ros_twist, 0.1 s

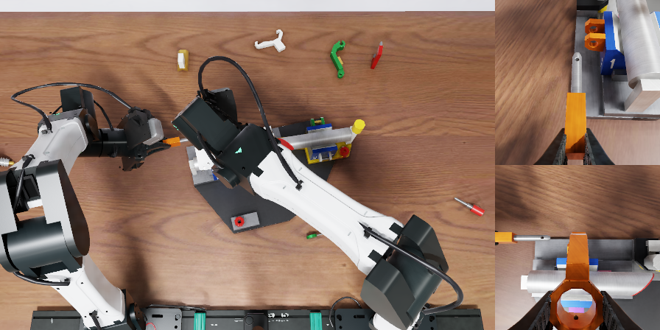R 342 73 175, 51 14 -85, 22 -98 -3, 30. L 372 202 78, 22 -78 -58, -97 -26 -3, 12. Camera 41 24 908, 32 0 -95, 0 -100 0

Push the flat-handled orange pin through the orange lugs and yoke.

right_twist: {linear: {x: 0.005, y: 0.002, z: 0.000}, angular: {x: 0.00, y: 0.00, z: 0.00}}
right_gripper: {position: 0.000}
left_twist: {linear: {x: -0.020, y: -0.006, z: -0.036}, angular: {x: -0.05, y: 0.02, z: -0.06}}
left_gripper: {position: 0.000}
